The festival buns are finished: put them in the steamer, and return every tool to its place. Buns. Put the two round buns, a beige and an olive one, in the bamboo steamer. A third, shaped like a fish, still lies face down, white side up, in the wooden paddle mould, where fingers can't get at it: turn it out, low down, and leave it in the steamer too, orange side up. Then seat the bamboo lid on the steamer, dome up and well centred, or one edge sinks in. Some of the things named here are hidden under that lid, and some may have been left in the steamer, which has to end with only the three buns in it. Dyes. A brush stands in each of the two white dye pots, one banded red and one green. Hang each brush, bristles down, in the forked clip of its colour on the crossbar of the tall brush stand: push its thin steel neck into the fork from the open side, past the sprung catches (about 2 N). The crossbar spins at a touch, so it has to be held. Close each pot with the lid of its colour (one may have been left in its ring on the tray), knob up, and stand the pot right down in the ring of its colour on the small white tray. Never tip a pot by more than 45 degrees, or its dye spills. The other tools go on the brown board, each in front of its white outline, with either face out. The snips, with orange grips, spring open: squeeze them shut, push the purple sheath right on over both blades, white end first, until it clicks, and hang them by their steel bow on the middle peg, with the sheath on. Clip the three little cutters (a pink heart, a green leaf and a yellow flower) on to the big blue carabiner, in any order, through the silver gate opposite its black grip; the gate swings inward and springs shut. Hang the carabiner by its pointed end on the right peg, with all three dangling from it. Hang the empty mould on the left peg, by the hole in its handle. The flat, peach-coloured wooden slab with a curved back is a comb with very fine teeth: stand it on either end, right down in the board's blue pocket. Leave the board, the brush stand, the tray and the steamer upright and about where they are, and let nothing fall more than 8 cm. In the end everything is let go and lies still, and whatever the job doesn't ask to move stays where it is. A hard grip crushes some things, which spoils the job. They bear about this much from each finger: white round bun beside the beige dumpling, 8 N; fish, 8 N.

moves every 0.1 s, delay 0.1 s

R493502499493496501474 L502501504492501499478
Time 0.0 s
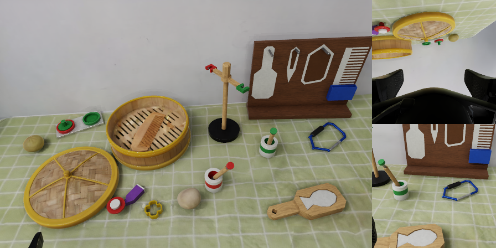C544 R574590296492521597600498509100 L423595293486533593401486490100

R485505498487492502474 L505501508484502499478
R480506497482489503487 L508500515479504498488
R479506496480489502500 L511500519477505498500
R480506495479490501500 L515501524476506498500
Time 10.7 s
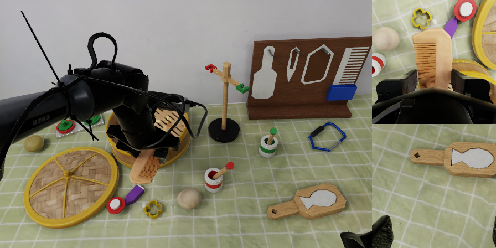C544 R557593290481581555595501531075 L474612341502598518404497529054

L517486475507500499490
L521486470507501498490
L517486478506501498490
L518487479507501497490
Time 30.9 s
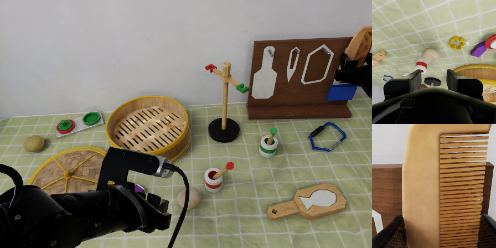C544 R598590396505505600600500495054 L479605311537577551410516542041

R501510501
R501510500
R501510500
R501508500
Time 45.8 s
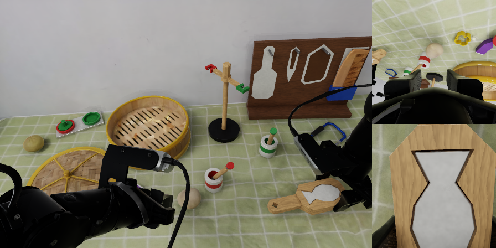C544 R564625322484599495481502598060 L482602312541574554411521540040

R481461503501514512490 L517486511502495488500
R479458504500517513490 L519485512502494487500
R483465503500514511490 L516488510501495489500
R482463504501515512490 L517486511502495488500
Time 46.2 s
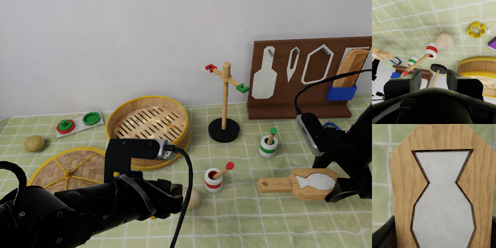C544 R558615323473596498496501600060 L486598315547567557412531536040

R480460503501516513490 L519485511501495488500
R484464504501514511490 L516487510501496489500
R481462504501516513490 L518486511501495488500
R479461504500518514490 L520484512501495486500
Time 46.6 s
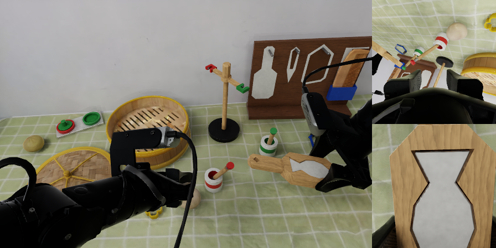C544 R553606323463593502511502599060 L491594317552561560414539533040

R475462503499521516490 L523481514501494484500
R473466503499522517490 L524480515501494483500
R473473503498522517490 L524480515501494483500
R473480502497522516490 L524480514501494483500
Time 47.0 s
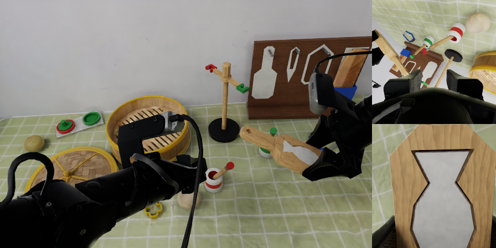C544 R546598323452587509533508594060 L498590320557552564420552529040

R473486502496522515490 L524480514501494483500
R473488503496521515490 L523480514501494484500
R481490503498515511490 L516485511501496488500
R483490504499514510490 L514487510500496489500
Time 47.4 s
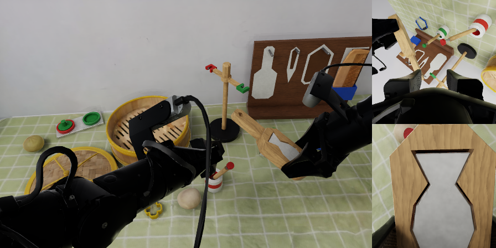C544 R538596323443581516551520584060 L505584324561542568428564526040

R484490504500513510490 L513488509500497490500
R484491503500513510490 L514488509501497491500
R488490504500511508490 L511490508501497492500
R489490504500510507490 L509492507500498493500
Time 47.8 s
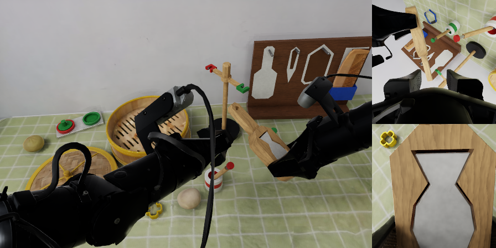C544 R534596323439576521560527575060 L508581326562536569433571524040

R490490504500509507490 L508493506500498494500
R489491503500509507490 L508493506500498495500
R489491503500509507490 L508493506501499496500
R489491503500509507490 L507494506501499496500
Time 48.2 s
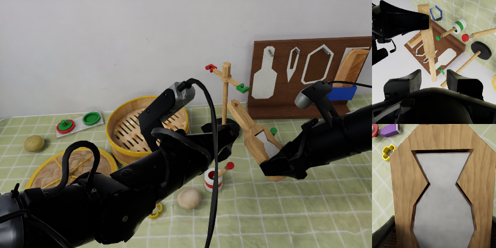C544 R531596323437574525565532569060 L511579327563533570437574522040

R491490504501507506490 L506495505501499496500
R495490504502505504490 L504496504501499497500
R497490504503503503490 L504497503
R498490503503502502490 L503497503
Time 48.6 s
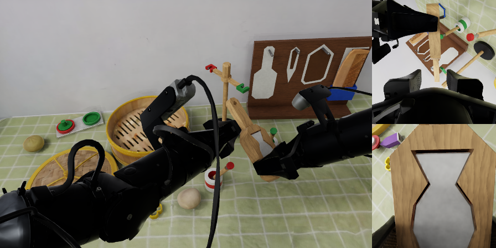C544 R529596323436572528568536564060 L511579328563531571439576521040

R498490503503501502490 L503498503
R498490503502501502490 L502498503
R499492502 L502498502
R499494502 L501499501
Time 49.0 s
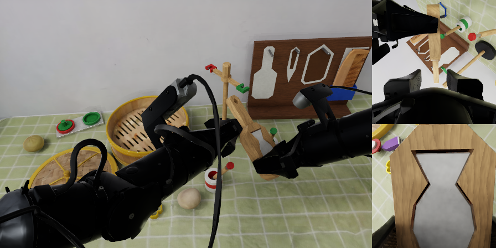C544 R528595323436571529569536563060 L512578328563530571439576522040

R499495502
R500497502
R500498502
hold
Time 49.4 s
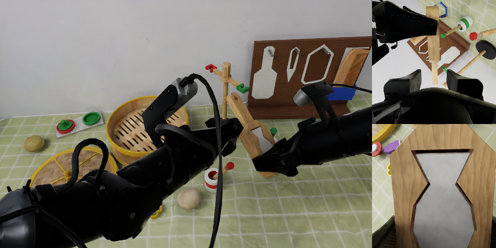C544 R528594324436570530569536563060 L512578328563529571439576522040

hold
hold
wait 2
L506503508499500499500
L512506515498500498500
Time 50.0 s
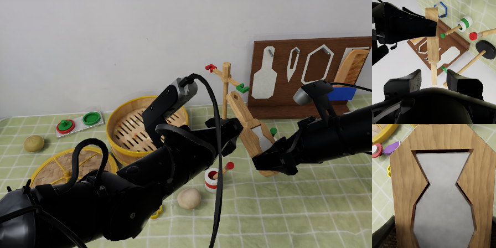C544 R528593324436570530569536564060 L512578328563529572439576522040

L510506514
L510506514
L509505514498500499500
L509505514
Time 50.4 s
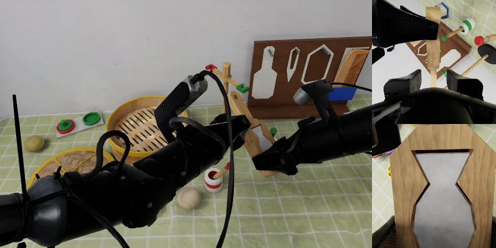C544 R528593324436570530569536564060 L517580332564530571441578521040

L508505513
L505505509
L504504507
L503504507
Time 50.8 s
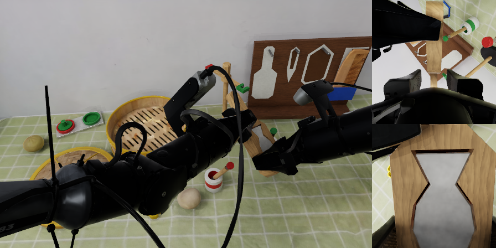C544 R528593324436570530569536564060 L520581336564530571442579520040

L503504507
L504504507
L504504507
L502503505
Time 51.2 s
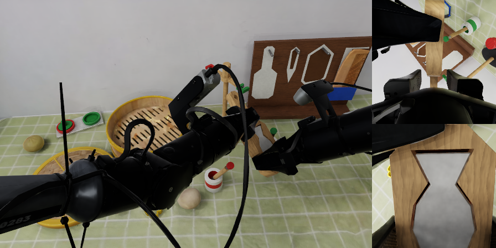C544 R528593324436570530569536564060 L522582338564530571442579520040

L500503503
L498502502
L498502501
L498502501499500500491
L498501501499500500491
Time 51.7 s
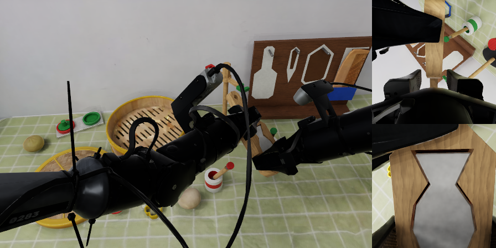C544 R528593324436570530569536564060 L522583339564530571442579520039

L498502501499500500491
L499501500499500500495
hold
hold
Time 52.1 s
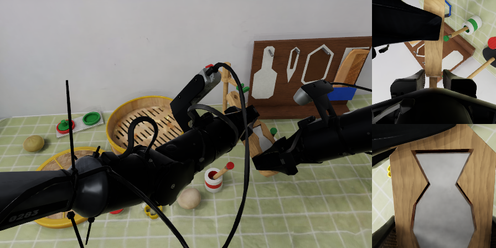C544 R528593324436570530569536564060 L522583339564530571442579519028

hold
hold
L500500500500500500491
L500500500500500500491
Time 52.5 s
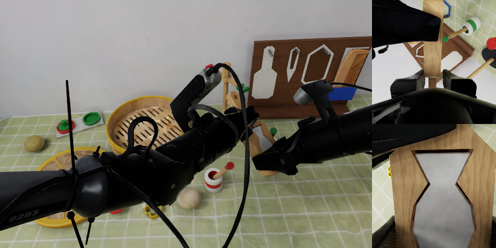C544 R528593324436570530569536564060 L522583339564530570442579519026

L500500500500500500484
L499501500500500500486
L499501500500500500487
L499501500500500500491
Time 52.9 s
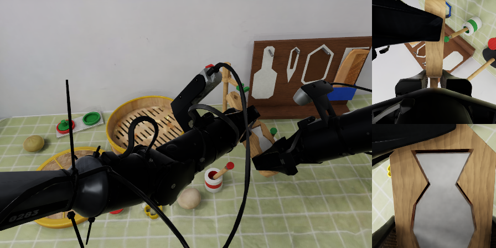C544 R528593324436570530569536563060 L522583339565530570442579519019

L499501500500500501491
L499501500500500501491
hold
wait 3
R500500500501500500521
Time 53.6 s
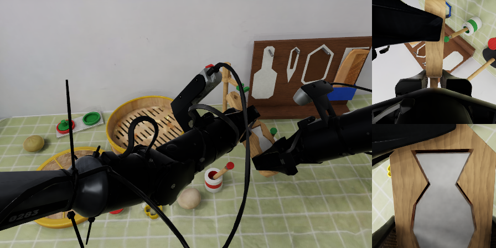C544 R528593324436570530569536563060 L522583339565530570442579519019

R500500500501500500521
R500500499500500500514
L502496500
L502495500
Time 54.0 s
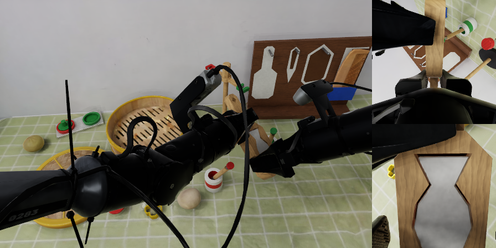C544 R528593324435570530568536564079 L521584339564532570440578519019

L502496500
L502495500
R509491495 L494485505504499498490
R518482491 L486474509508498498490
R521479489 L474474515511496501490
R519481489 L466479519513495505490
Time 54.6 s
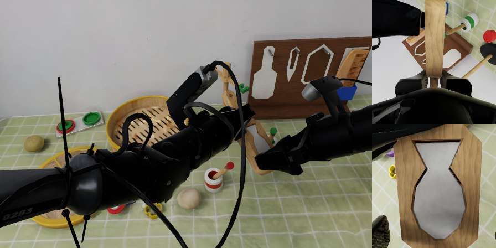C544 R531590323435570531569535563079 L519581341563530572441578520019

R516484491 L463488520513495508490
R510490494 L462493520512495510490
R505496496 L461494520512495510490
R502499498 L461493520512495510490
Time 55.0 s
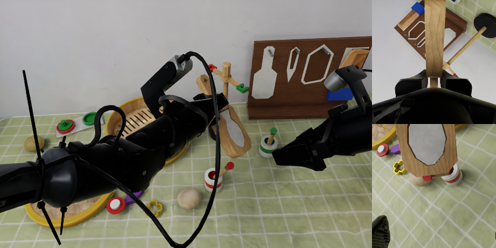C544 R535585320435570531568536563079 L507578348556526579433570525019

L461493520512495510490
L461493520512496511490
L461494520512496511490
R501494502502503496492 L461494520512495512490
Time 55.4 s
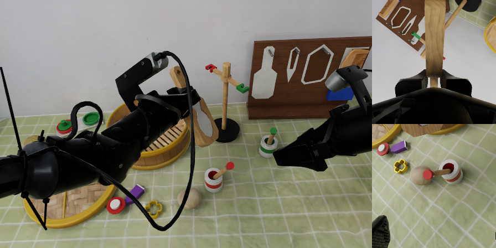C544 R536584320435570530568536563079 L494578355548522585424559528019

R500487504504506493492 L461496520511495512490
R499482506505509490485 L462498520510495512490
R498476509508510492485 L462502521508495512490
R498471511510511494485 L462506521507495513490
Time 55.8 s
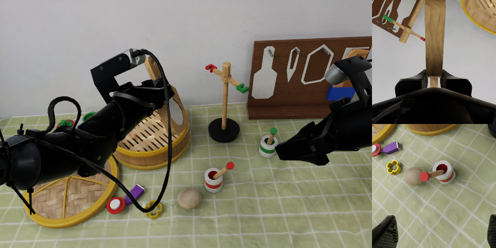C544 R536581320441573534573530562067 L482576361541518589417548529019

R498469512512511496490 L463507521507495513490
R496464511513511499495 L463507521507496513490
R495461511514511501500 L463507521507496512490
R494459510515510503500 L464507522506496512490
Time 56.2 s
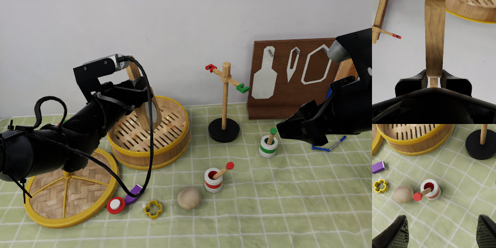C544 R535571323451572550582518555051 L468580369532518593409532526019

R493456508515508505500 L466510522506497512490
R492454507515507506500 L467513521506497512490
R492457505514506507500 L470513518505498510490
R493464504512505506500 L481517512504499507490
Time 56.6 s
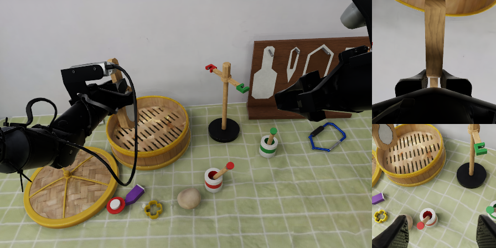C544 R533558325454562564586514549051 L456585375526517595405519523019

R494472502509503506500 L491518508503500504490
R495478502508502505500 L497518504503500502490
R495482501506501504500 L498515502
R496487502505500502500 L498513501
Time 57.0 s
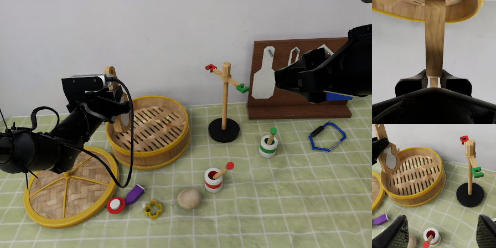C544 R532550325454554570587515546051 L453591378525516595404514523019

R497491502504500502500 L498512500
R497493502503499501500 L498511500
R497494501503499501500 L498511500
R497495501 L498510500
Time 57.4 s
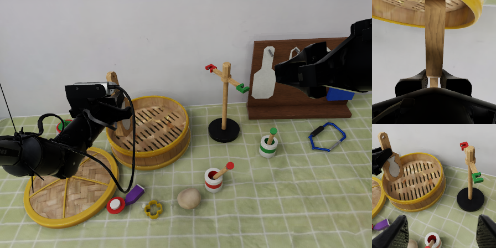C544 R532549325454552572588515546051 L452595378525515596404513524019

R497496501 L498510500
R497496501 L498509499
R498498501 L498506499
L498504499
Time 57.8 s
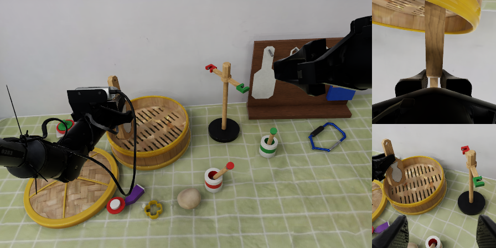C544 R531548326453551572587515546051 L452597378525515596404513524019

L498502500
L499502499
L498502499
L499502499
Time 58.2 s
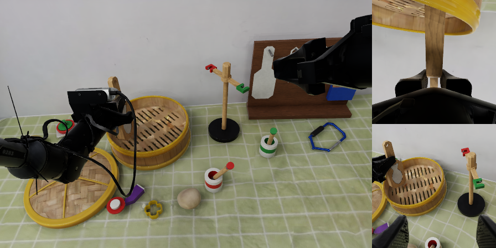C544 R531547326453550573587514547051 L452598378525515596404513523019

L499501500
hold
hold
hold
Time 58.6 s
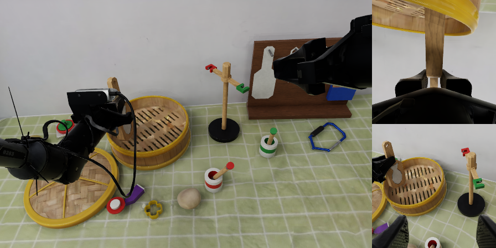C544 R531547326453550573587514547051 L452598378525515596404514523019

L507501498501502508490
L514501496503503515490
L519501495505505520490
L522501494505506522490
L522501494506506522490
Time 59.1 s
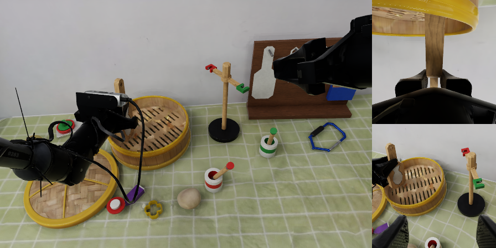C544 R531547326453550573587514547051 L455599377526515595404498527019

L522501493506505522490
L520502493506505521490
L517502494505504518490
L514501495505504515490
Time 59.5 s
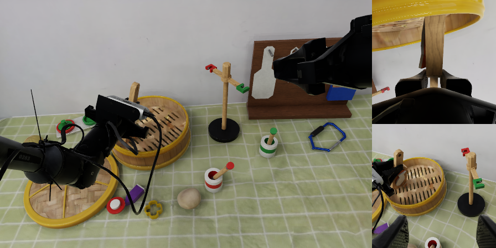C544 R531547326453550573587514547051 L462600375528516595409473532019

L509500497503503509490
L508501497502502508490
L508503497502502508490
L510504496502502509490
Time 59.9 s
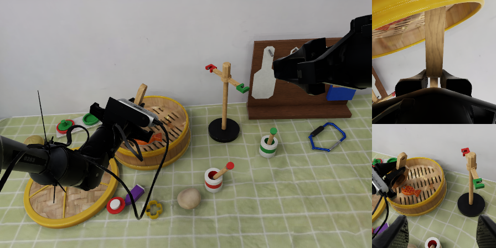C544 R531547326453550573587514547051 L465599374529515594414461533019

L510504496502503509490
L510504496501503509490
L507503498501502506490
L504503498500501503490
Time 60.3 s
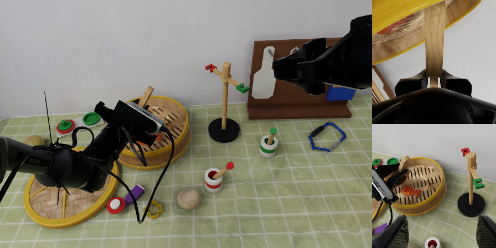C544 R531547326453550573587514547051 L468600373530516594419452534019

L502503499
L502502499
L502502499
L502502499
L501502499
L501502499
L501502499
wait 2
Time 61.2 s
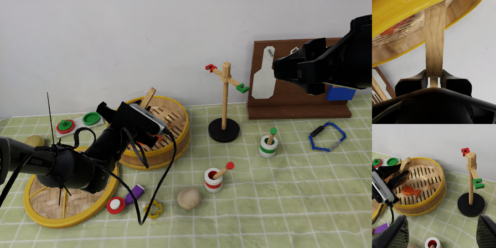C544 R531547326453550573587514547051 L468600373531516594420451535019

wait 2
L500485500
L500469500
L513455492499504495490
L526447484499508490490
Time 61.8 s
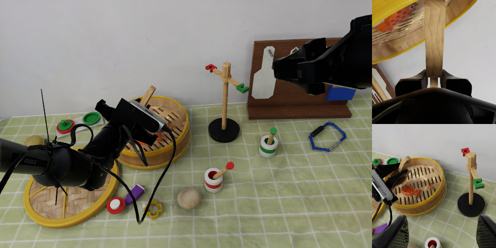C544 R531547326453550573587514547051 L468597372530518594420451535019

L537455479499512488490
L540466476499514488490
L538475476498513488490
L537479475497513488490
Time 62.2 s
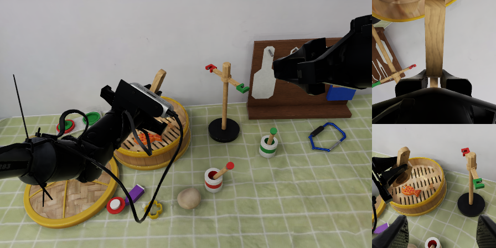C544 R531547326453550573587514547051 L479585366543515589419462545019

L537480475496513489490
L536480475496513489490
L537480475496513489490
L537479474496513490490
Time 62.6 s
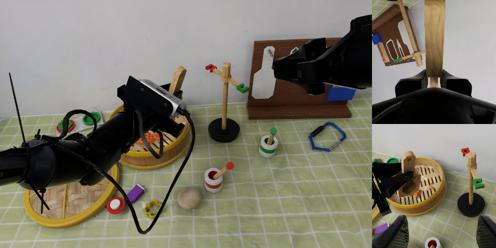C544 R531547326453550573587514547051 L491580358556512582422475558019

L536478475496513490490
L536477475496514490490
L537475475496514490490
L537474475496514490490
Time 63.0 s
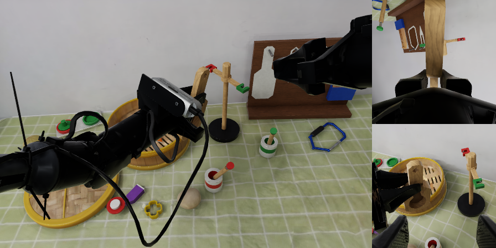C544 R531547326453550573587514547051 L503576350569511572429487570019

L537473475496514491490
L534475477496513492490
L529477480496511493490
L524480484497509494490
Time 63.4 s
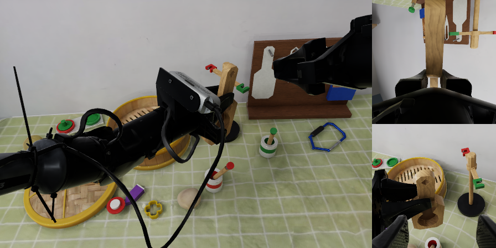C544 R531547326453550573587514547051 L514571342579508560440499580019

L516484489499506496490
L513486491499505497490
L512487492499504497490
L512488493499504497490
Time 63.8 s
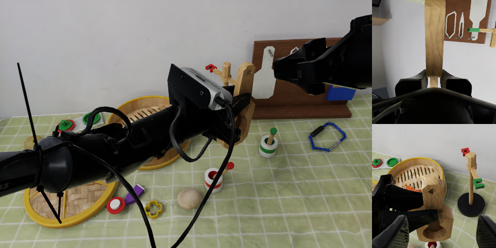C544 R531547326453550573587514547051 L520568338584507554446505584019

L510489494499504498490
L509490495500503498490
L508492495500503499490
L508492495500503499490
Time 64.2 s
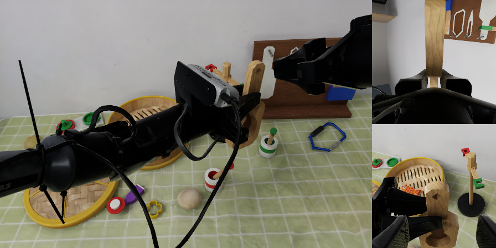C544 R531547326453550573587514547051 L523566336586506551449507586019

L508493496499503499490
L506493498
L504495500
L502496501
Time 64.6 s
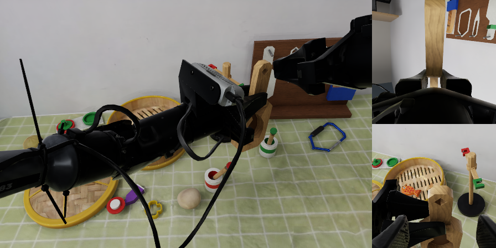C544 R531547326453550573587514547051 L525565335587505548452509587019

L501496502
L501496502
L501496502
L501497501
